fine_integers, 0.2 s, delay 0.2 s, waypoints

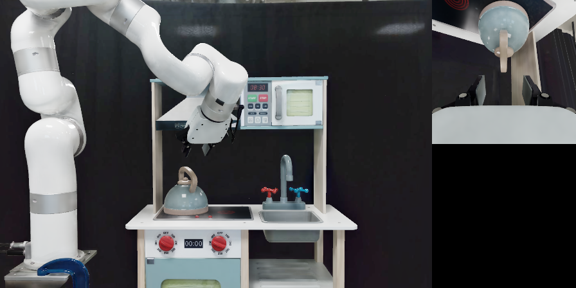R 296 232 184, -36 68 -64, -88 -47 0, 54. Camera 381 -859 243, -3 100 -4, 100 3 -1
29554,23197,18428,-21487,12913,9994,5416

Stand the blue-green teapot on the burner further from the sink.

done
